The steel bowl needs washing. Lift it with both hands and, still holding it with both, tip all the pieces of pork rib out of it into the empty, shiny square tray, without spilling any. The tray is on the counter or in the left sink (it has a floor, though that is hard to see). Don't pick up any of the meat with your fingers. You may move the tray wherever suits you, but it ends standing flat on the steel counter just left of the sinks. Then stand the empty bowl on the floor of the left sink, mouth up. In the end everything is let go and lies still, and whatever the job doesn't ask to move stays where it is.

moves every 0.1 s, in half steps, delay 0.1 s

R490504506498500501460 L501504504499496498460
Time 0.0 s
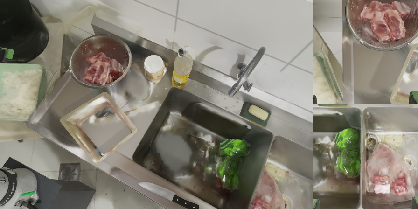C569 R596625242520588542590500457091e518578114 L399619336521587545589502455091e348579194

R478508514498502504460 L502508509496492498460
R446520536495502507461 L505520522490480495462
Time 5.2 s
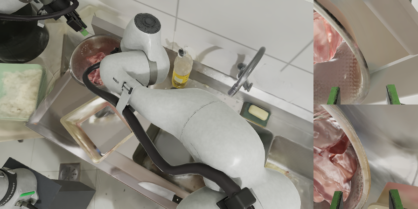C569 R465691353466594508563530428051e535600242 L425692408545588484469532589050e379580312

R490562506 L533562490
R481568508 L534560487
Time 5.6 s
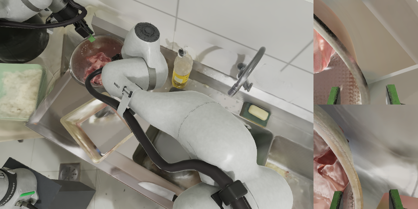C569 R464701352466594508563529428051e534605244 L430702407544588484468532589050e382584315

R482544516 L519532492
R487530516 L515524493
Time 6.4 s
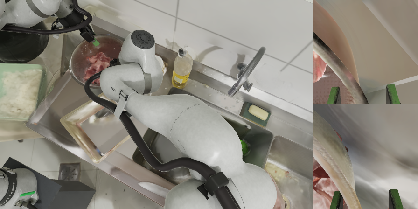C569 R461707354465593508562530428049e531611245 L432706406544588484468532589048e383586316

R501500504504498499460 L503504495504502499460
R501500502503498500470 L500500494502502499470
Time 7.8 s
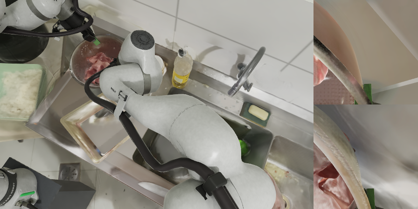C569 R461706356465593511563532429004e531611245 L433707405545588485469532590004e383585315

R502504490 L495498507
R502504490 L495498507
R502504490 L495496507
R502504490 L495496507
R502504490 L495496507
R502494493 L498490504
R500484497 L498484501
R500462497 L498460501
R500438497 L500438503
R499400498 L498402504
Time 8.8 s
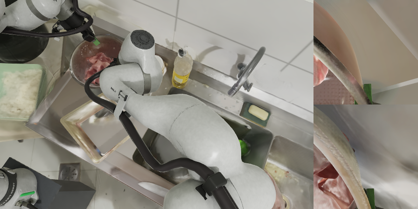C569 R461706356466593510563531429004e531611245 L433706404545588485469531590004e383585315

R497368497 L500370503
R498346491 L502350499
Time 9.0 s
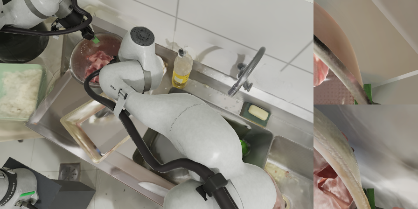C569 R462702356466593511564531429004e531609245 L433702405545588486469530590004e382583313

R497336484 L501342492
R502352469499504498496 L510356478500500497496
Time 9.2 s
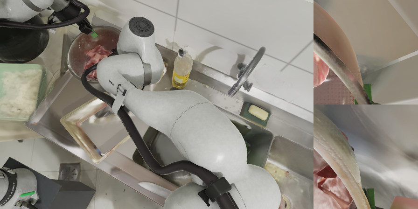C569 R462693357467594511565531430004e531606243 L434693406546588487469530590004e382579310

R509372455502506496496 L519374467502502496496
R526406433508508491496 L537406445506502489496
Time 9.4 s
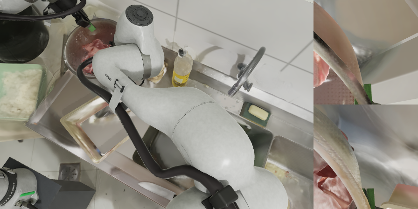C569 R463683357468594512566531431004e531601241 L434683406547588488470529591004e381575307

R541430412511510485496 L558428426510504484496
R562452388517512477496 L581446404516506473496
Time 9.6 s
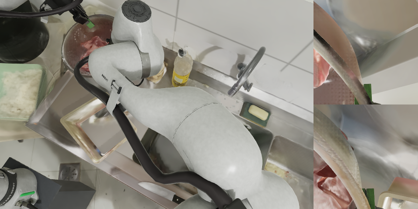C569 R464678355471595514566531432004e532594238 L435677403548587490471527592004e381571302

R576464371523512472496 L596456388521508469496
R584468359528512468496 L605458373523508465496
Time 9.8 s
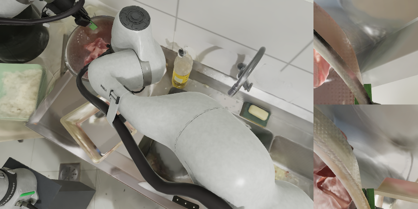C569 R470677348478596520567529432004e534583231 L442675397555583495474523594004e381566296

R585470350529512467496 L605454365525510465496
R584466349532514467496 L605448362527510464496
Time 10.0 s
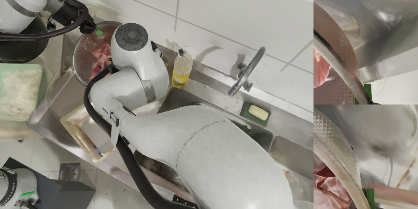C569 R475677341485596524568528432004e534576225 L447675391561580498476520595004e381564292

R582466350534514469496 L602444365527512464496
R576464361533512471496 L596440373527510467496
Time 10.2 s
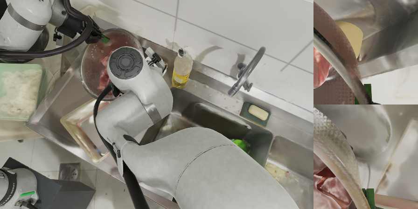C569 R483677329498594533570525433004e534567214 L456674379569572504480514597004e382560284

R571464371532510475496 L591440382525510468496
R561464393528510481496 L580442402522510470496
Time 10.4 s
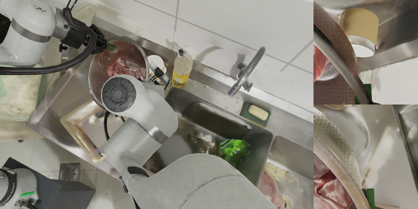C569 R489677320507591540571523434004e534562206 L462673370574567507483509598004e382558279

R552464410524508485496 L570442422520508475496
R536464437519508492496 L555444447516508479496
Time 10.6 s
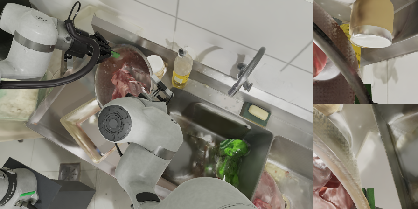C569 R493677313513589544572522434004e534559200 L467672363578562508485506599004e383556275

R526464457516506497496 L544446468513506481496
R515464477513506500496 L534448487510504487496
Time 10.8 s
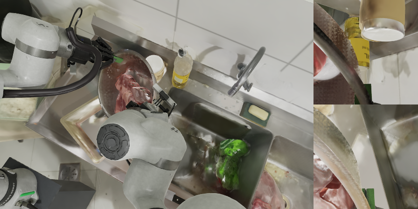C569 R495677309516587546572522435004e535558197 L469671359579560509486503599004e383555273

R508464488510506502496 L527450498508504488496
R505464493510506505496 L524450506506504489496
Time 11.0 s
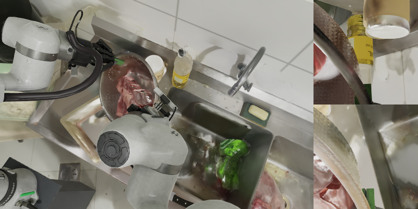C569 R496677308516587547573522435004e535557196 L469671358580560509486503599004e383555272

R503464495510506505496 L522450507505504490496
R503464495510506505496 L522450507504502489496
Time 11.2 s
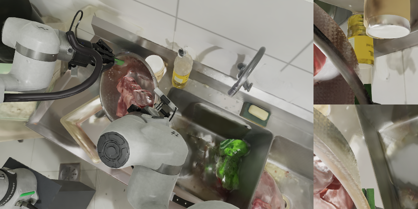C569 R496677308516587547573521435004e535557196 L469671358580560509487502599004e383555272

R503464495510506505496 L522450507504502489496
R503464495508506503496 L522450507504502489496
R503464495508506503496 L522450507504502489496
R503454492513506500496 L522438505508502485496
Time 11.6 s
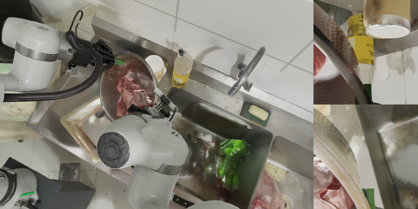C569 R496677308517587547572522434004e535557195 L469671358580559509487502599004e383555271

R502446490516504494496 L521430500511502480496
R498444486518504484496 L512428492516502473496
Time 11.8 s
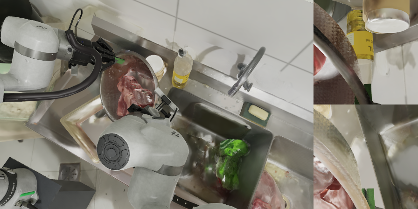C569 R496675308518585549572523434004e535557194 L470668358581557510487501599004e383555270

R490446479523502478496 L497432484518502469496
R478458474525500471496 L482442479523502465496
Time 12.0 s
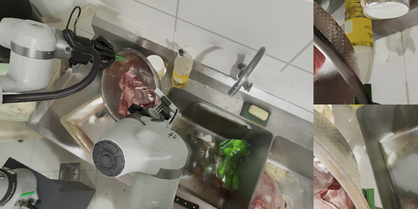C569 R497672308522582553572523435004e536556192 L472664357585552512488497599004e382554267

R469468474528500468496 L469450474526500462496
R462476474528500465496 L461456473526500459496
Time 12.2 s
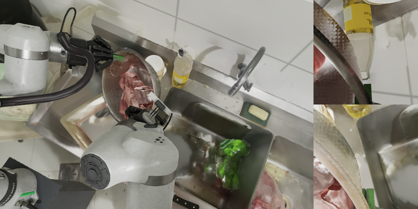C569 R497669306528577558574521436004e535555190 L471660355589544514488493599004e381553265

R459478474528498465496 L455458473527500458496
R456480477527498467497 L452460475527500461496
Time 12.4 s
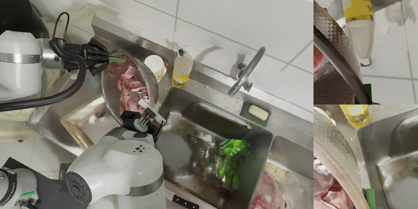C569 R495667304535569563576518437004e533555189 L468658353593534516487487598004e380553263

R457484481525498468496 L451462476527498464496
R459488483524500469496 L453462479525498465496
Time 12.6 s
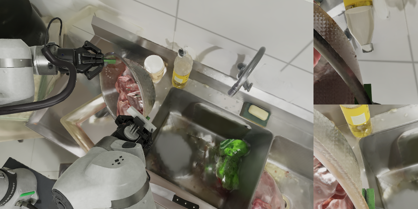C569 R492665301542559569578515439004e531556189 L464656349596521518486481597004e379553262

R459490486522500470496 L453462482524496466496
R460490487522500470496 L454462484522496468496
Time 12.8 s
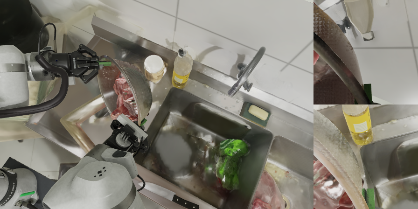C569 R490664299546551572579513440004e529556189 L461654346597513519485476596004e378553262

R460490490521502472496 L453462485521496466496
R461490489519502473496 L454464484519496467496
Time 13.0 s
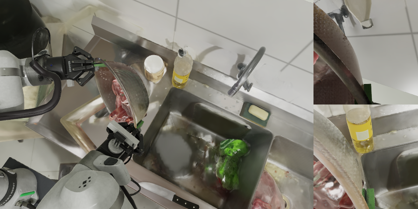C569 R488663298548545575580511441004e527557190 L459653345598507519483472595004e377553262

R460494487519502473496 L454468484519498467496
R460498487519502473496 L456476482518498466496
